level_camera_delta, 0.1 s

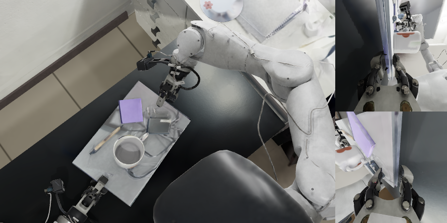R -16 1202 324, -41 71 -58, 41 71 58, 45. L -198 1180 65, 56 15 82, 19 -98 5, 14. Camera 1206, 0 97 23, 100 0 0

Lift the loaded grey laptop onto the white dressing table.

R496501496500500500499 L500498501502499501492
